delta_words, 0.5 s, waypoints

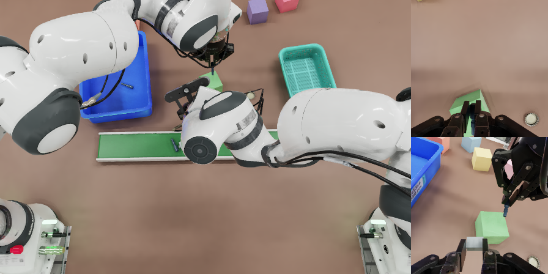R -31 916 455, -3 71 70, 91 -27 31, 23. L 6 928 585, 0 100 5, 100 0 3, 9. Camera 1038, -2 94 34, 100 2 0

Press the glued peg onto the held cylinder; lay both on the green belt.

R left 63 down 3 near 57 tipaway 1 ccw 40 tipright 40 close 22 L left 2 up 12 near 1 tipleft 1 close 9
